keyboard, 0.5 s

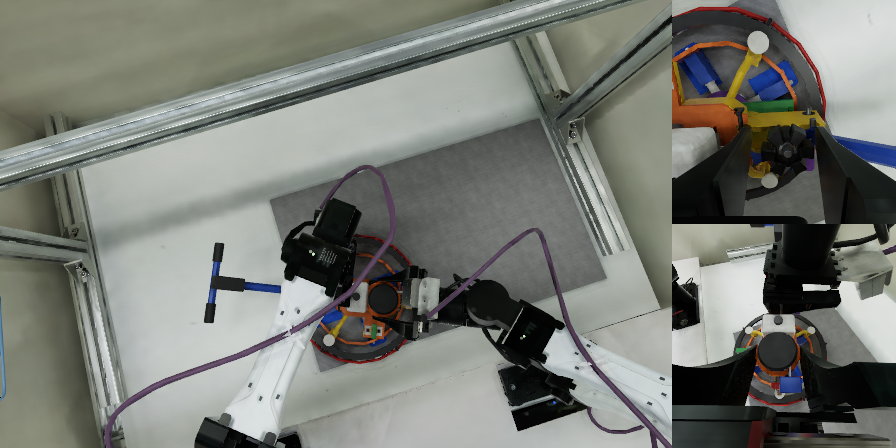R 80 805 22, -96 27 11, 11 -3 99, 62. L -28 831 30, -1 100 1, -99 -1 14, 53. Camera 956, 0 98 19, 100 0 0

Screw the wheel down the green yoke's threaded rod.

R> x41 L> r2 w1 q17 l1 z2
